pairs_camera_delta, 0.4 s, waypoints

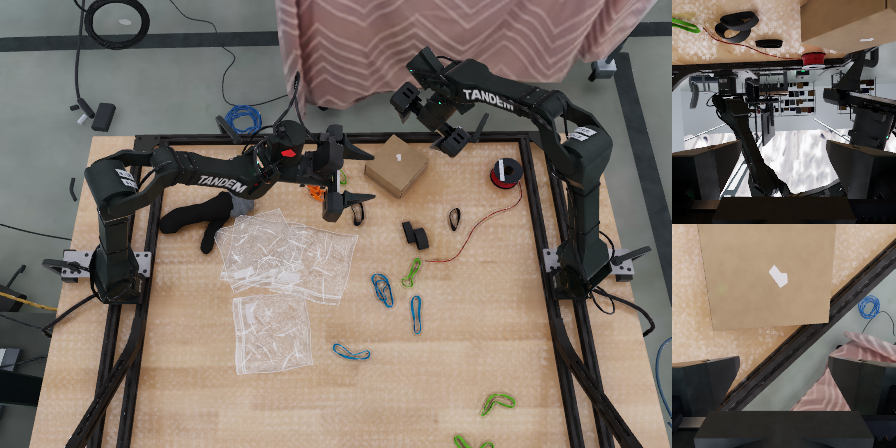R 189 -208 1147, -18 23 96, -74 -67 2, 80. L 65 -93 990, 97 8 22, 0 -94 35, 80. Camera 1043, 0 -38 -92

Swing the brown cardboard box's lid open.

R: position x=+0 y=-1 z=+0 rotation rx=+0.2 ry=+0.0 rz=+0.1 | L: position x=+15 y=-23 z=+90 rotation rx=-0.6 ry=-5.1 rz=-2.3
